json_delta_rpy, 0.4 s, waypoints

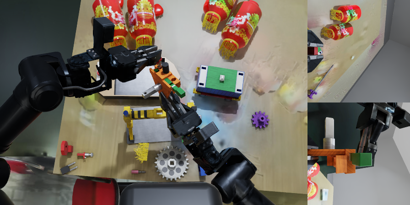R 383 -14 310, 83 55 8, 55 -82 -16, 10. L 473 18 404, 43 -82 -38, -71 -56 43, 14. Camera 155 20 1162, 24 0 -97, 0 -100 0

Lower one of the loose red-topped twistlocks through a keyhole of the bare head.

{"right": {"position": {"x": 0.0, "y": 0.0, "z": 0.1}, "grip": 0.00}, "left": {"position": {"x": -4.0, "y": -1.1, "z": -8.2}, "grip": 0.00}}
